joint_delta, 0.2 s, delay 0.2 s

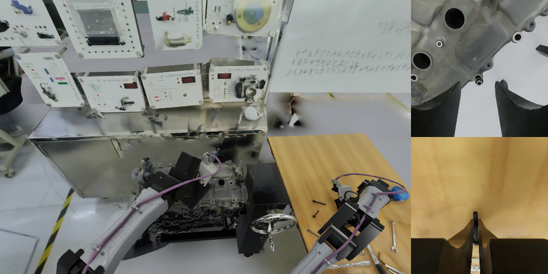R joints -57 142 122 -68 -9 -56, 252 -604 16, 14 6 -99, -1 -100 -6, 5. L joints -35 93 86 -50 1 15, 321 -5 205, 44 -33 -83, -74 -66 -13, 42. Camera -50 -34 888, 70 -4 -72, -7 -100 -1

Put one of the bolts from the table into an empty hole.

R513372433510429706495 L484454492561566602501
